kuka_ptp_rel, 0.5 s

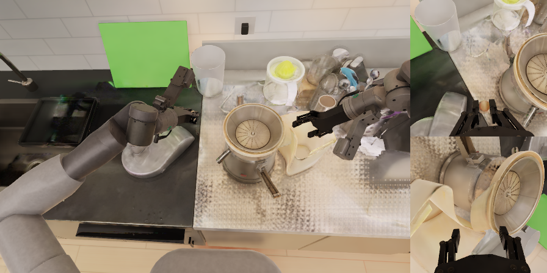R joints 109 52 -112 -68 9 -65 48, 506 -228 268, 11 58 -81, 17 79 59, 61. L joints -91 49 77 -104 -126 49 47, 541 109 303, 64 -31 -70, -44 -90 -1, 16. Camera 99 3 911, 50 9 -86, 5 -100 -7

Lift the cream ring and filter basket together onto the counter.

R: PTP_REL {A1 -1.17, A2 -1.06, A3 1.23, A4 0.24, A5 -2.49, A6 -0.69, A7 -1.67}
R: GRIP(61.6)
L: PTP_REL {A1 0.44, A2 2.38, A3 -0.69, A4 0.17, A5 2.27, A6 1.82, A7 -3.89}
L: GRIP(0.0)
